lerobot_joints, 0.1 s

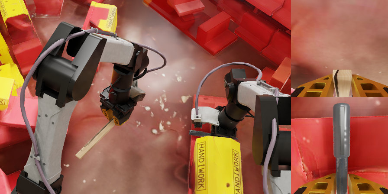R joints 22 146 103 -47 -13 -83, 413 -52 40, -8 23 -97, 97 25 -2, 12. L joints -6 126 80 -61 -3 10, 316 235 98, -28 9 -95, -28 -96 -1, 18. Camera -125 -50 945, 53 22 -82, 39 -92 0
{"right_j1.pos": 21.6, "right_j2.pos": 145.8, "right_j3.pos": 102.9, "right_j4.pos": -46.8, "right_j5.pos": -13.5, "right_j6.pos": -82.5, "right_grip.pos": 13, "left_j1.pos": -6.4, "left_j2.pos": 126.1, "left_j3.pos": 79.6, "left_j4.pos": -60.8, "left_j5.pos": -2.9, "left_j6.pos": 9.7, "left_grip.pos": 19}

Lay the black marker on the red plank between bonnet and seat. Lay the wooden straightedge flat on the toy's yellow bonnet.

{"right_j1.pos": 21.6, "right_j2.pos": 145.8, "right_j3.pos": 102.8, "right_j4.pos": -46.8, "right_j5.pos": -13.6, "right_j6.pos": -82.5, "right_grip.pos": 0, "left_j1.pos": -6.4, "left_j2.pos": 126.1, "left_j3.pos": 79.6, "left_j4.pos": -60.8, "left_j5.pos": -2.9, "left_j6.pos": 9.7, "left_grip.pos": 3}
